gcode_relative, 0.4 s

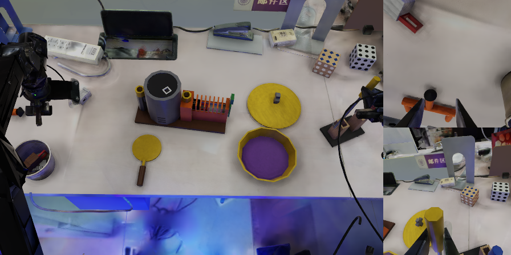R 405 -403 233, 92 22 -32, 17 -97 -18, 15. L 464 394 83, 10 25 -96, -98 -15 -15, 39. Camera -11 8 840, 47 -2 -88, -2 -100 1

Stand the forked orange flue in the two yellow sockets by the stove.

T1 G91 G1 X-3.5 Y-10.4 Z1.8 A-4.9 B-4.3 C7.0 S0.0
T2 G91 G1 X13.9 Y50.3 Z-11.0 A6.0 B4.0 C-4.0 S39.4
